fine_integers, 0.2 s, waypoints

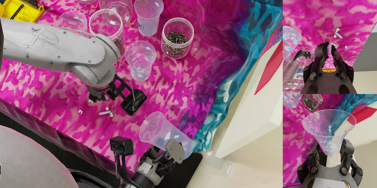R 300 -175 115, 99 -11 -12, 3 -61 79, 70. L 345 54 54, -1 0 -100, -99 16 1, 7. Camera 136 -182 946, 28 15 -95, 48 -88 0
29991,-17550,11519,18068,7674,15063,6960,34500,5427,5356,20320,-23901,-115,695

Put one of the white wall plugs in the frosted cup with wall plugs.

29986,-17554,11501,18074,7670,15071,2900,34779,5323,5953,20400,-23846,9,0
